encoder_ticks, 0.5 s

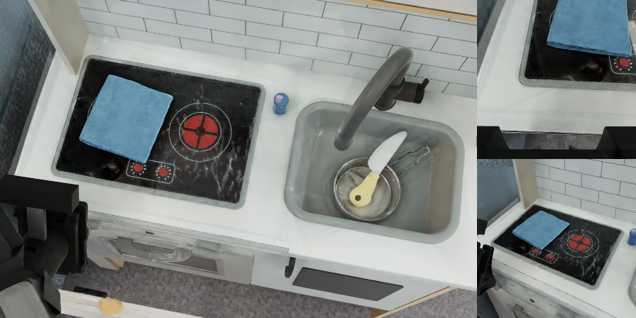R joints 40 90 14 25 26 28, 234 121 29, 72 2 -70, 3 -100 0, 34. Camera 92 -148 905, 32 6 -95, 18 -98 0
2500,3073,2211,2332,2348,2371,34

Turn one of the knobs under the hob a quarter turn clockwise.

2499,3075,2191,2355,2366,2382,34
